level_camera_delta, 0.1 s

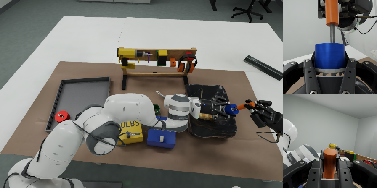R 460 540 330, -84 -27 48, 53 -16 83, 21. L 460 649 359, 97 -10 -24, -20 25 -95, 53. Camera 866, -1 81 58, 100 1 0

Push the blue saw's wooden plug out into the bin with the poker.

R498504501500502500479 L500503501500500500460
